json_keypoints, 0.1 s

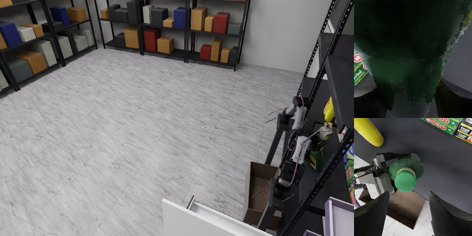R 131 -172 276, 70 50 -51, 52 -85 -11, 56. L 208 -97 91, 73 -68 -8, -64 -63 -45, 54. Camera -277 -1420 1267, -31 73 -61, 92 39 0
{"right": {"points": [47.1, -231.7, 337.6, 111.8, -140.0, 280.7, 150.9, -204.1, 272.1]}, "left": {"points": [121.2, -14.6, 100.3, 184.5, -120.0, 74.4, 232.0, -73.5, 107.8]}}

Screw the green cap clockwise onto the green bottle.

{"right": {"points": [46.8, -229.9, 344.7, 113.2, -137.9, 290.3, 151.2, -202.5, 280.0]}, "left": {"points": [127.2, -7.9, 99.7, 199.6, -104.1, 84.2, 223.7, -81.5, 97.8]}}
